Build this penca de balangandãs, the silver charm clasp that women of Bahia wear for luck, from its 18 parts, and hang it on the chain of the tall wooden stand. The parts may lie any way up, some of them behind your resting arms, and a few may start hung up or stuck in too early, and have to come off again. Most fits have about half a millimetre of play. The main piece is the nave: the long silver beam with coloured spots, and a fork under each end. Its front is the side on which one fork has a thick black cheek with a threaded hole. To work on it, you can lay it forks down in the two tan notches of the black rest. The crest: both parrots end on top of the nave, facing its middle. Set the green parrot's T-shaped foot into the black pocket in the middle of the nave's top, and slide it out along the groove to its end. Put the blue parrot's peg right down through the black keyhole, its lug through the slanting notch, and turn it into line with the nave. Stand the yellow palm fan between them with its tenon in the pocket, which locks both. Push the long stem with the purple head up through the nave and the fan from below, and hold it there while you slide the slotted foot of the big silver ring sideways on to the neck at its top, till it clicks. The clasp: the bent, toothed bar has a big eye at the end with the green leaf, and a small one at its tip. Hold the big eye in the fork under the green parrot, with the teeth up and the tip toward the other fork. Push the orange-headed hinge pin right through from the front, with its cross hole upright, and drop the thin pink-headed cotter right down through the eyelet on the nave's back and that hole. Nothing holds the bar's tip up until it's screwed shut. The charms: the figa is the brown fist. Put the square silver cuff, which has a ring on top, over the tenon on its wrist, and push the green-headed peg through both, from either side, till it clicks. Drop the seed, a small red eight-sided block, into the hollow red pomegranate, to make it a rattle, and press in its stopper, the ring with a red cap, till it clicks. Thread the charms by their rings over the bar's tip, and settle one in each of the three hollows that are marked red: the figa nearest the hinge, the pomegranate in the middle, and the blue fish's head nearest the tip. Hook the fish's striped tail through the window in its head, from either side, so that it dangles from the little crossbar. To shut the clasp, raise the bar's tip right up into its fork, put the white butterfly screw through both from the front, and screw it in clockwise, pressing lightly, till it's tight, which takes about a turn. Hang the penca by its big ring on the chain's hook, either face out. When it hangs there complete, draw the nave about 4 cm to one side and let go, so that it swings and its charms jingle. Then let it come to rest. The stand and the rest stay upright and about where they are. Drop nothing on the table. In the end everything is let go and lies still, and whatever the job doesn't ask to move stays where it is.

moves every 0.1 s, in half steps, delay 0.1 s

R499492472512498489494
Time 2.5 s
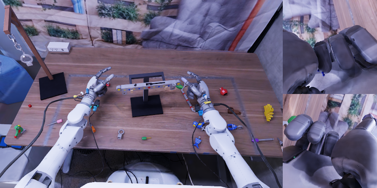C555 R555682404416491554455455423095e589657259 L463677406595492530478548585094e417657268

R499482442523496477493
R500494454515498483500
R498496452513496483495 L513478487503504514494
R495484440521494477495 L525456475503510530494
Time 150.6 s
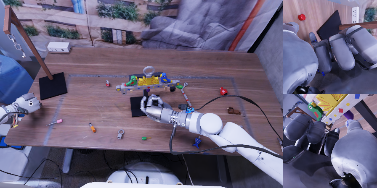C555 R508666363472504596596500528025e617632257 L351711378437557552563498578029e384626262

L492510506
L490510506
L494504506
L498500504
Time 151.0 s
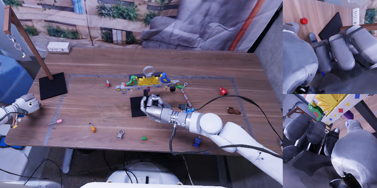C555 R508666363472504596596500528025e617632257 L349713379436556553563499578029e385627264

hold
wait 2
R526508503492512506500
R552516506485526515500
R566524503483532517506
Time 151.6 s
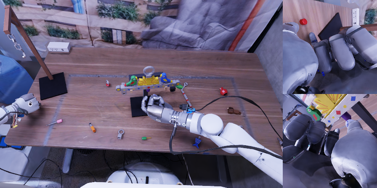C555 R511666364477506597597504523025e617632256 L349713379436556553563499578029e385628265

R564526499483532517506
R564524501481532517505
R564524503481532517500
R564522507483530517500
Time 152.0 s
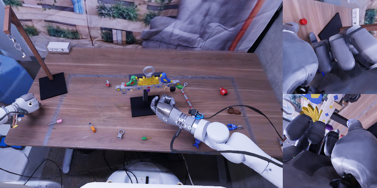C555 R524671365499517598598518498031e619630249 L349713379436556553563499578029e385628265

R562522507483530517500
R565522511483532515506
R565522511481532515506
R563520513483532517505
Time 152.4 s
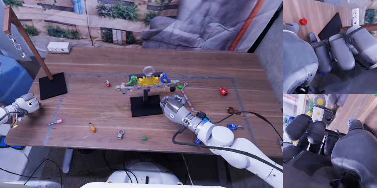C555 R537675367518531593592527474035e620629245 L349713379436556553563499578029e385628265

R565518517483532517500
R565520519483532517505
R567518523483532517500e492516492
R567520523483532517500
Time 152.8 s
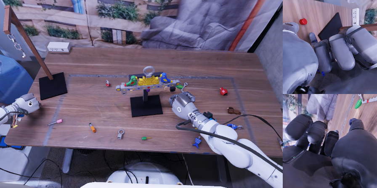C555 R548679370531544584582533453039e620630244 L349713379436556553563499578029e385628265

R567520525483534517500
R567518527483534517505
R565516529483532517505
R568514533485532517505
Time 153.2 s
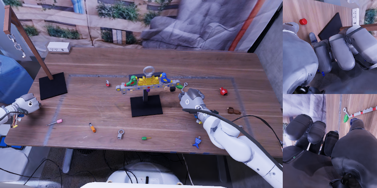C555 R561684374543561566562534429044e617634244 L349713379436556553563499578029e385628265

R568514535485532517500
R568514535483534517505
R570512537483534517500
R568510539485532517500
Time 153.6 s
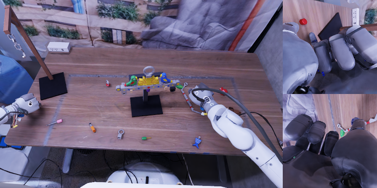C555 R574689380548574547539529413049e614638248 L349713379436556553563499578029e385628265

R570512541485532517500
R568512541485534517505
R568512543485534517505
R541504530490520510500
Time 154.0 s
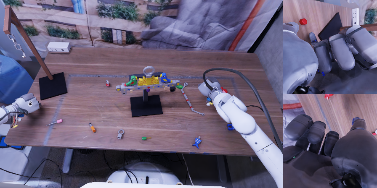C555 R587693386547584526515521404053e610641256 L349713379436556553563499578029e385628265

R543504530490520510500
R552514534487526515500
R543508528490520508500
R541506532490520510500
